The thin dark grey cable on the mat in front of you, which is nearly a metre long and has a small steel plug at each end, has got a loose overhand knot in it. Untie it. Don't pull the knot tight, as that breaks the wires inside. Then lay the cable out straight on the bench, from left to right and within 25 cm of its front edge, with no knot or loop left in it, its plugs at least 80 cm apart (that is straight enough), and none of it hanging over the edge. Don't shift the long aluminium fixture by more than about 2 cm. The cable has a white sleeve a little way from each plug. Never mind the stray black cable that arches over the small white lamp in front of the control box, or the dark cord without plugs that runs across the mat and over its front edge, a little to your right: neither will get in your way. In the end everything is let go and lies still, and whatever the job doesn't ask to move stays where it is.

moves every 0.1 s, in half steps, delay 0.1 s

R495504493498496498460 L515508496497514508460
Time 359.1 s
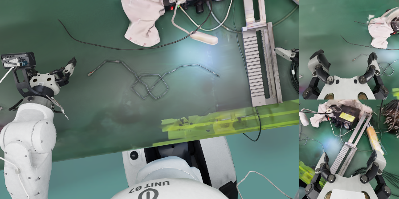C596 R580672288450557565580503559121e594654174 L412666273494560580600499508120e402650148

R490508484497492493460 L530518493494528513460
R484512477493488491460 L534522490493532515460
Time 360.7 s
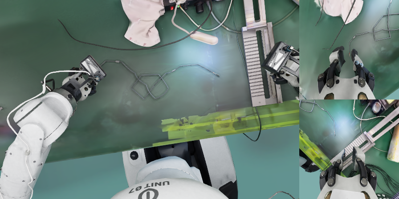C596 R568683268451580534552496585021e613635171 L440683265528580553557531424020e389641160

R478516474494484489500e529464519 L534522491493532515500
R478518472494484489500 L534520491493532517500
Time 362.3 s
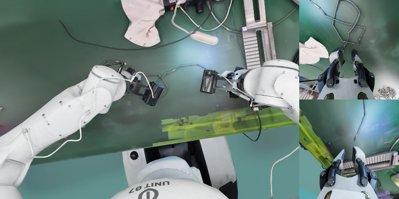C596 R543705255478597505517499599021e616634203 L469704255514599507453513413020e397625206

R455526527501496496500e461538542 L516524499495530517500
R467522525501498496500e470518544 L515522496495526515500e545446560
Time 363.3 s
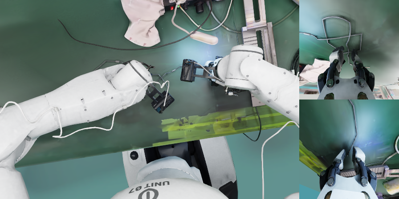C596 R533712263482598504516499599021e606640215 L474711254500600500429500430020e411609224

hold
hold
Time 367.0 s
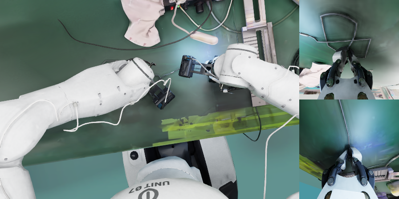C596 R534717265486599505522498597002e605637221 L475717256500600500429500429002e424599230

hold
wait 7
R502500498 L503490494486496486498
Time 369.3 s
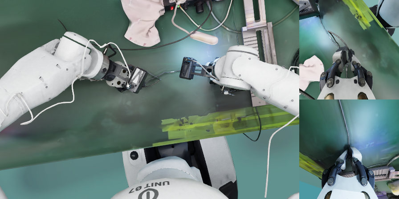C596 R535717264486599505523499597002e607635222 L476691251560575471461496408002e404589223

R500494500 L495448491514486539498e511392494
R498496498 L489456492513488543498
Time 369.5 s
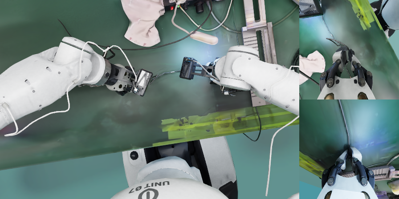C596 R535717263487599505522498597002e607634223 L476687251553582477466495406002e404582222

R498498498 L489456492511486540498
R498498498 L491456494513486541498
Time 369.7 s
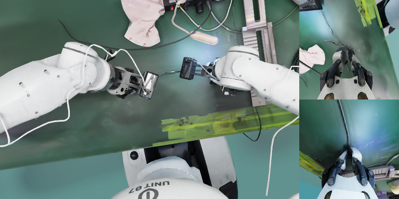C596 R535716263487599505522498597002e607633223 L475683250541590483473494404002e407572222

R499496496 L489456494513488543498
R499496496 L491456494511488542498
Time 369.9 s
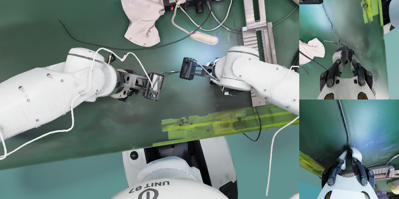C596 R535716263487599505522498597002e608633223 L474679250528595489480494402002e412563221

R499498496 L490456496513486543498
R501498496e505486509 L490454498513486541498e563448488
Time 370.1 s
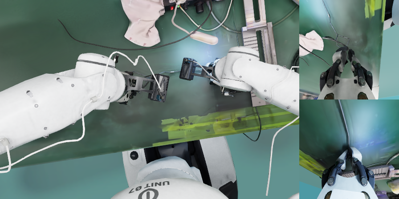C596 R534716263486599505522498597002e608633223 L472675249509599495489496401002e420555220

R501498496e504484511 L490452498513488541498e559458488
R500496498 L480424497512486526498
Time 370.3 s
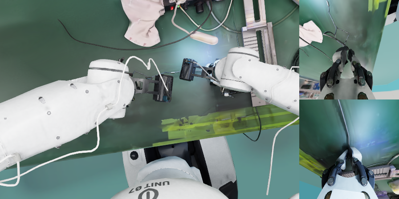C596 R535716262487599505522498597002e608632223 L470670249494600499495499400002e426550218

R498496498 L471398493512484512498
R501496496 L438408510515484507498
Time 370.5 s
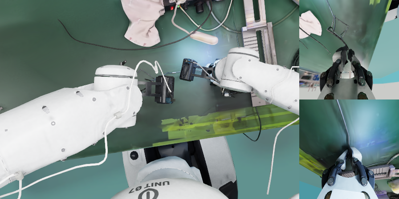C596 R535715262486599505522498597002e608631224 L468663247489599501499501400002e427546215

R501496496 L416432518516490503498e421468440
R501496496 L401466522514494500498e405494450
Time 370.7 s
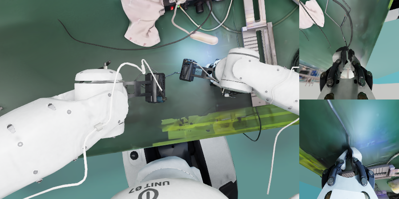C596 R535715262486599505522498597002e608631224 L461655249487599506504506400002e421540209

R501496496 L405488523513498496498
R503498496 L414502518511498496498
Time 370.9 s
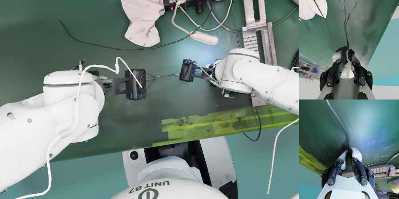C596 R534715262486599505522498598002e609631224 L451652252488599511504512401002e412540204

R503498496 L424504518511498496498
R503498496 L441504512509500497498
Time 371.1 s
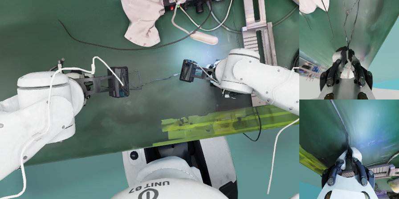C596 R535715261486599505522498598002e609631224 L442652254489598515505516401002e405541200

Re502486511 L451502512507500497498e451520476
Re502486512 L466500509e461520481
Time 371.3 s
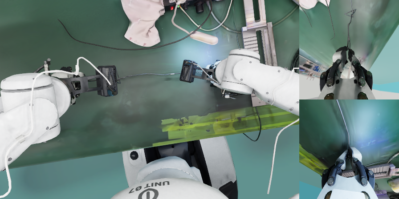C596 R535714261486599505522498597002e609631224 L436653256490598519504519402002e400542198

L475502504
L488502502
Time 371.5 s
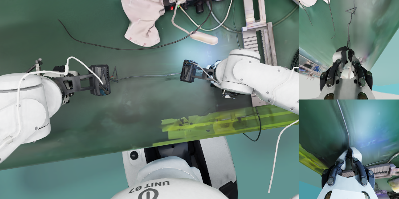C596 R535714261486599505522498597002e609629224 L433653256490598519504520402002e396544196

L496500501
hold
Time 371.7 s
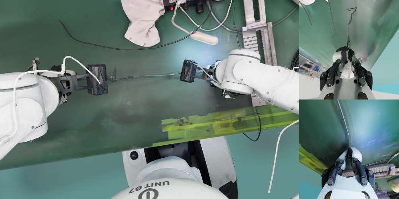C596 R535714261486599505522498597002e609629225 L432653256490598519505520402002e396544196

hold
hold
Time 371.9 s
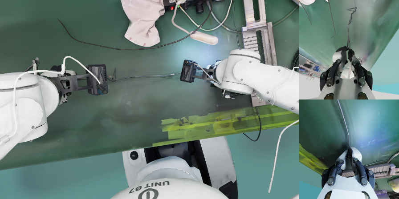C596 R535714261486599505522498597002e609629225 L432653256490598519505520402002e396544196

hold
hold
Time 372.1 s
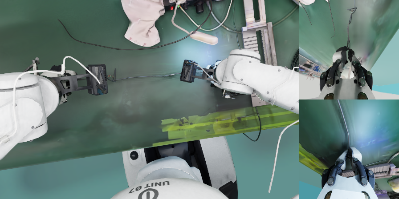C596 R535714261486599505522498597002e609629225 L432653256490598519505520402002e396544196

hold
hold
